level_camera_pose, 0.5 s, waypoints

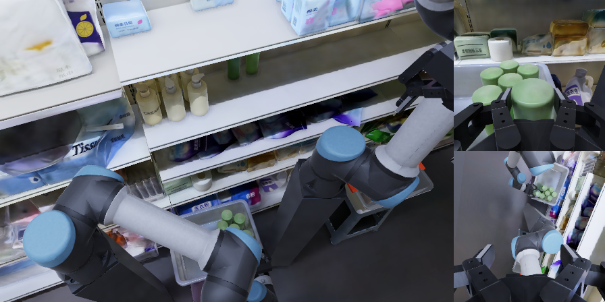R 270 337 236, -1 99 10, -58 -9 81, 85. L 105 1397 349, -22 31 93, 97 0 23, 51. Camera 939, 0 85 52, 100 0 0
R567584309499599510442491581085 L526849337478531593597500523051

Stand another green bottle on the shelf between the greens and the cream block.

R567584309499599510443491581085 L527815337525531592597500474012
